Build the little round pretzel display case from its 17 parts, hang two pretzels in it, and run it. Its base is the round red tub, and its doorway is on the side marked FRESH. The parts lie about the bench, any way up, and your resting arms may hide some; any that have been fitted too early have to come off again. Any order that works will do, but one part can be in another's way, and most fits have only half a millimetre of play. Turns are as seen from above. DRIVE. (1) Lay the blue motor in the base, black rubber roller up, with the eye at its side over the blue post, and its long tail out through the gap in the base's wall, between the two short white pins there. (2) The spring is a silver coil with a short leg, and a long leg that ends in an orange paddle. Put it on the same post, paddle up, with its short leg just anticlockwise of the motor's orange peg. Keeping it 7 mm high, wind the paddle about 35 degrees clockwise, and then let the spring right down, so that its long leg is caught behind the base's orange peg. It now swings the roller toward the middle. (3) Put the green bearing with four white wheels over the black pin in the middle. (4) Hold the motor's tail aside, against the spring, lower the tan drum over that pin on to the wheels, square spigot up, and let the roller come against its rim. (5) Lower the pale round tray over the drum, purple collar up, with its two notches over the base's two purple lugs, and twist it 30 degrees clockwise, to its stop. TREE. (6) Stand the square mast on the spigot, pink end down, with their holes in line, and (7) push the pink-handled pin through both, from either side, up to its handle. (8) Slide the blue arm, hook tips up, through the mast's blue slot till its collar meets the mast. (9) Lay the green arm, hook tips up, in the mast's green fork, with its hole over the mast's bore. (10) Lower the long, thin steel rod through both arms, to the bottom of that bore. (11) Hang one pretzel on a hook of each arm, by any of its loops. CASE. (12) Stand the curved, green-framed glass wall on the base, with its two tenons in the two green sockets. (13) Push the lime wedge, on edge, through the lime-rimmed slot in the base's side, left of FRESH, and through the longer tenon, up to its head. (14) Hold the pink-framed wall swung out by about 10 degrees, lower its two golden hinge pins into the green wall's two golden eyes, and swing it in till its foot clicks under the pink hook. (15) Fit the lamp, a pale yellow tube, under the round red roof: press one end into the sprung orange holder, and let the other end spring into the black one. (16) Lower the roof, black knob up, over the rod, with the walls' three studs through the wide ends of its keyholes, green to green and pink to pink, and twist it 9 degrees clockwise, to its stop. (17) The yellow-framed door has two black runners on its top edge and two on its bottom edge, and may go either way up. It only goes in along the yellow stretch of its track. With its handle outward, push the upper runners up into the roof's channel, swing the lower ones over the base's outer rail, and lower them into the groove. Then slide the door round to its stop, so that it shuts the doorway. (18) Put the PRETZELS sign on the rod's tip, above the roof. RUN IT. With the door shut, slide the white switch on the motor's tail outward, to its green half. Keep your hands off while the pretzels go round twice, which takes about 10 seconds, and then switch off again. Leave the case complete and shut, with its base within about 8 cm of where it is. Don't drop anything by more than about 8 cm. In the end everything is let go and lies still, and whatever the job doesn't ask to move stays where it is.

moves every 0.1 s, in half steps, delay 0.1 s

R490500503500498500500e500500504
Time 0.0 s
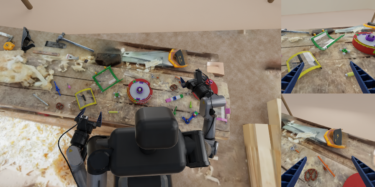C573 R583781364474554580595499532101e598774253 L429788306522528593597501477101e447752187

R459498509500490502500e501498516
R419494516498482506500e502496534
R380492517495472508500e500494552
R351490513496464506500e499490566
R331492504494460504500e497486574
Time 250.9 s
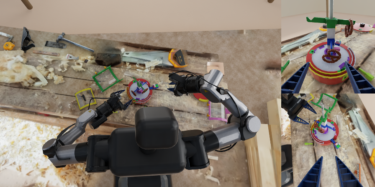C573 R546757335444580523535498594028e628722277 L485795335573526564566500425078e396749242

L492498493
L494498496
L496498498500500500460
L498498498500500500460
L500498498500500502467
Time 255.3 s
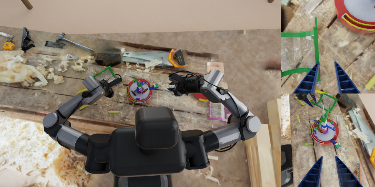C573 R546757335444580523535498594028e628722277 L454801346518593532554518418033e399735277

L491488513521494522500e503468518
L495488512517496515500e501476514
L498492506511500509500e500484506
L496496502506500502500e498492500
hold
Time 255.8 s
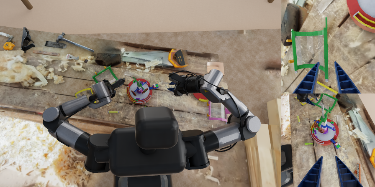C573 R546757335444580523535498594028e628722277 L452799349501588547553540425033e399729281

hold
hold
hold
L497522514500498502500e509514509
L495566538500498506500e526538522
L497582538498500506500e532544526
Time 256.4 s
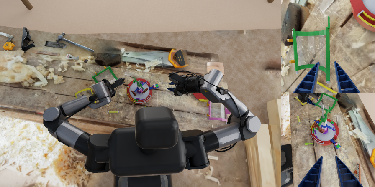C573 R546757335444580523535498594028e628722277 L451802352499587548553541426033e400730282

L499548518e519524513
L500512504
hold
hold
hold
L502500500500500500468
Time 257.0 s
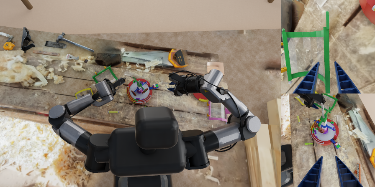C573 R546757335444580523535498594028e628722277 L451810355497588547552542426033e403735284

L502500500500500500468
L502500500500500500482
L500500500500500500491
L500500500500500500491
L500500500500500500491
L500490500
L500480500
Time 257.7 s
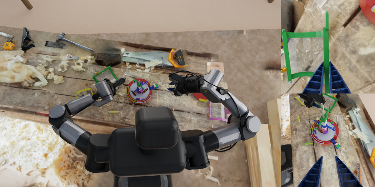C573 R546757335444580523535498594028e628722277 L451810355498588547552541425010e403735285

L500472502
L498470506
L498472504
L498472504e497468508
L498482502e497474508
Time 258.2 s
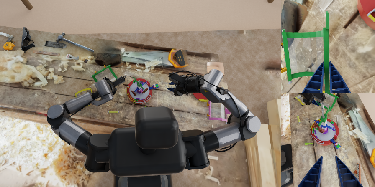C573 R546757335444580523535498594028e628722277 L451805355498588547553541425010e403732285

L498492504
L498498500
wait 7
Le502502502
L500500500500502502491e500502500
L498500498500504502491e500500500
L498500498500506502491e498500498
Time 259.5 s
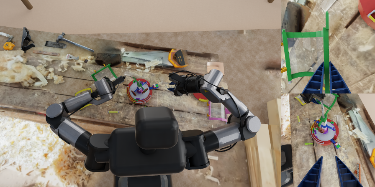C573 R546757335444580523535498594028e628722277 L451803355497588547552542425010e402729286

L496500496498510504491e496500496
L496498496498514504491e494498494
L494496496498514504491e493498491
L492496493498516506491e493498491
L492496493497520508491e493496489
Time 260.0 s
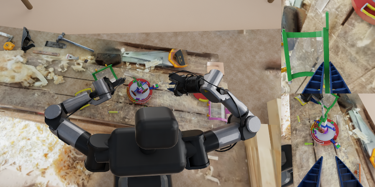C573 R546757335444580523535498594028e628722277 L450802354500589546542542419010e401728284

L492496493497522508491e491496489
L492494493500522506491e489494487
L493494491500524506491e489494485
L491494491497526508491e489494485
L493492491499528510491e491494485
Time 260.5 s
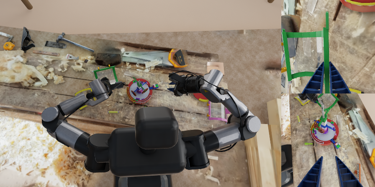C573 R546757335444580523535498594028e628722277 L448801352503590544521543412010e399727281

L492490493499530510491e489494483
L493490489499532510491e489492483
L491488491501532510491e487490481
L491488491501534510491e487490479
L491488491501536510491e487490479
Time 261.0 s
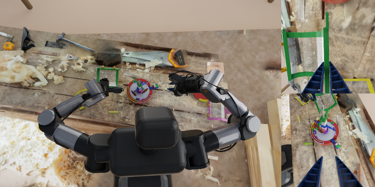C573 R546757335444580523535498594028e628722277 L447799350507590542490543410010e396725277

L491488491501536510491e487488479
L491486489503538512491e489488481
L493484489503538512491e489486479
L495484490503538512491e489486481
L493484491505540512491e489486479
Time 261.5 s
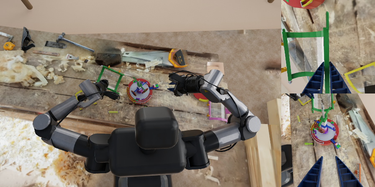C573 R546757335444580523535498594028e628722277 L445796347512591541459542419010e393722272

L493482491505542512491e490484477
L495482490505542512491e491484479
L497480492507542513491e491484479
L497482490509542515491e491482479
L497480490509542515491e493482479
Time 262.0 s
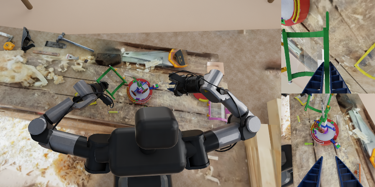C573 R546757335444580523535498594028e628722277 L444790345517590540424538447010e391718267

L499480490507542515491e493482481
L499480492509542515491e495480482
L499480490511544515491e495480480
L499480490509544515491e495480482
L501480490509542515491e497480484
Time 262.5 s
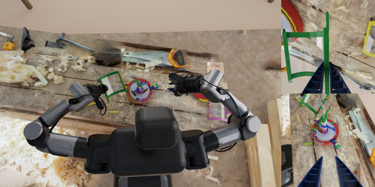C573 R546757335444580523535498594028e628722277 L444785342521589539405529486010e389713262

L503480492511542515491e497480484
L503480490511542515491e497480484
L503480490511540515491e499478486
L505482490511540515491e499478486
L507484488511540515491e499480488
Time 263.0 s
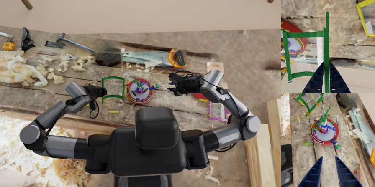C573 R546757335444580523535498594028e628722277 L445780340524589539404515525010e389708259

L507482490511538515491e501480488
L507482490511538515491e501480488
L507484490511538515491e501482490
L507486490511536513491e501482490
L507486490509534513491e503482490
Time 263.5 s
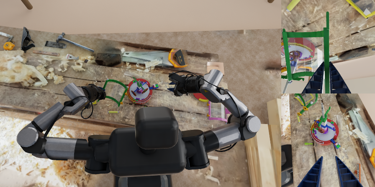C573 R546757335444580523535498594028e628722277 L447776337526588540419498558010e389703256

L507488490509534513491e503482492
L509488493509532513491e503482492
L507488492509530511491e502484494
L509488493509528511491e503486492
L507492492509526511491e502486494
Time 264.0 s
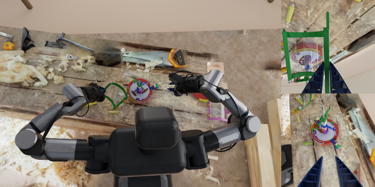C573 R546757335444580523535498594028e628722277 L449773335528588539438486577010e390699254

L509492493507524509491e502486496
L507492492505522508491e502488496
L507492492505520508491e502490496
L504494494506518506491e502490496
L504496496506516506491e502492496
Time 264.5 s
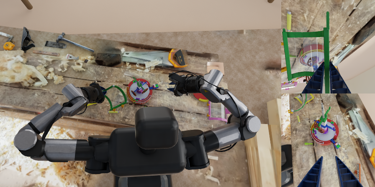C573 R546757335444580523535498594028e628722277 L451771333529587539459475588010e390696253

L502498496504512504491e502494498
L504498496504510504491e502494498
L502498496502508502491e502496498
Le500498500
Le500500500
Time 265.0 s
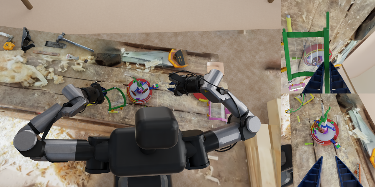C573 R546757335444580523535498594028e628722277 L452770332530587538468471590010e391694253

hold
hold
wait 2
R494500504498498502500e495502508
R477496512498498506500e488512521
R454492523495498514500e477524538
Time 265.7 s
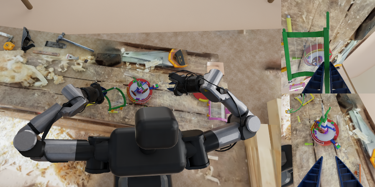C573 R545757335443579522535499594028e627723279 L452770332530587538468471590010e391694253

R430488529493494520500e464530556
R405486533490490521500e449530572
R382484530489484519500e429524589
R360486520489480515500e413512598
R347490509489476509500e397496599
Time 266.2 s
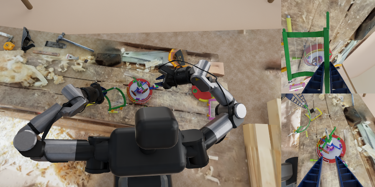C573 R523754342430571510526512596028e615728294 L452770332530587538468471590010e391694253

R342496495492472499500e383478594
R347502483497472490500e374462585
R358508474501472484500e371448569
R378514471505476480500e376442551
R400518473508480476500e387442534
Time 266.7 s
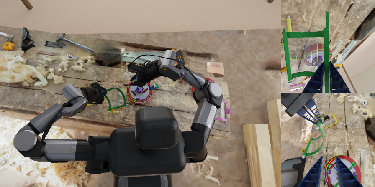C573 R486756339434575491505516599028e587722315 L452770332530587538468471590010e391694253

R423518480510484477500e402448519
R449516488511488481500e427458509
R472510494509494489500e460474503
R488504497504498496500e484488501
hold
